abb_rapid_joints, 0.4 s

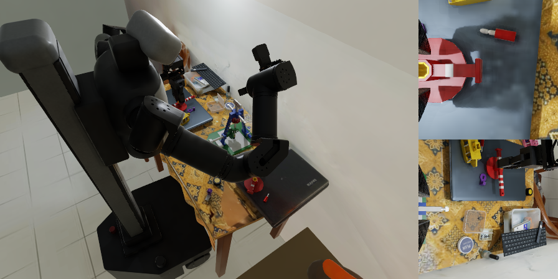R joints -64 -37 42 -112 -22 61 75, 450 -16 331, -4 71 -70, 100 6 0, 24. L joints 12 76 -3 -118 -35 -49 -73, 272 346 75, 0 0 -100, -18 98 0, 36. Camera -62 -707 959, 30 60 -74, 89 -45 0
T_ROB_R: MoveAbsJ [-64.1,-37.2,42.2,-112.3,-22.3,61.0,75.4], vmax, fine, tool0;
T_ROB_R: g_MoveTo 24.5;
T_ROB_L: MoveAbsJ [11.9,76.0,-2.8,-117.9,-34.8,-48.6,-73.3], vmax, fine, tool0;
T_ROB_L: g_MoveTo 36.3;

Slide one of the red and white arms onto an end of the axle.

T_ROB_R: g_MoveTo 25.3;
T_ROB_L: MoveAbsJ [10.8,75.2,-4.1,-117.3,-35.5,-48.9,-73.2], vmax, fine, tool0;
T_ROB_L: g_MoveTo 35.6;
